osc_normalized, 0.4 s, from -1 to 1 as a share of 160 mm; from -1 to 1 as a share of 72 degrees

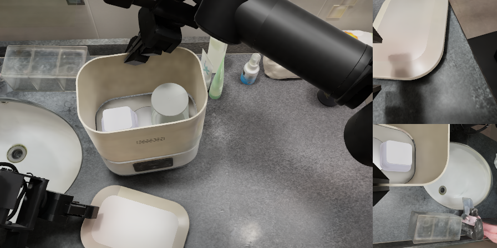R 532 79 292, -9 56 -82, 99 17 0, 3. L 276 204 61, 4 -48 -88, 27 85 -45, 55. Camera 147 5 854, 39 -5 -92, -2 -100 4

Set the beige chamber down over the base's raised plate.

[0.002, 0.003, -0.044, 0.000, -0.002, 0.000, 0.99, 0.000, 0.000, 0.000, 0.000, 0.000, 0.000, -0.02]
